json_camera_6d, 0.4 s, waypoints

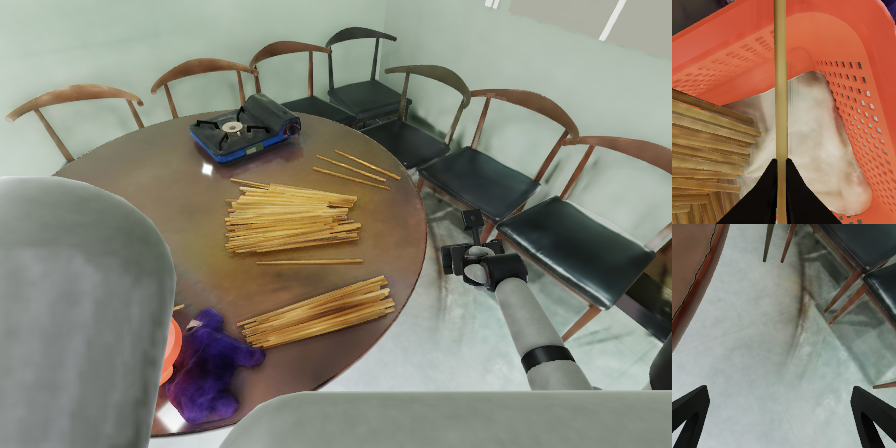R 319 72 820, 10 -5 99, 99 -14 -10, 89. L -383 171 523, 7 68 73, 36 67 -65, 5. Base. Camera 662, 1 -70 -71
{"right": {"position": [0.319, 0.072, 0.820], "rotation": [-0.142, -0.989, -0.036, 0.985, -0.137, -0.104], "gripper": 0.089}, "left": {"position": [-0.383, 0.171, 0.523], "rotation": [0.930, -0.310, 0.199, 0.362, 0.667, -0.651], "gripper": 0.005}, "base": [0.000, 0.000, 0.000]}

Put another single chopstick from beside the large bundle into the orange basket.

{"right": {"position": [0.319, 0.072, 0.820], "rotation": [-0.142, -0.989, -0.036, 0.985, -0.137, -0.104], "gripper": 0.089}, "left": {"position": [-0.454, 0.207, 0.500], "rotation": [0.924, -0.314, 0.219, 0.379, 0.663, -0.646], "gripper": 0.000}, "base": [0.000, 0.000, 0.000]}
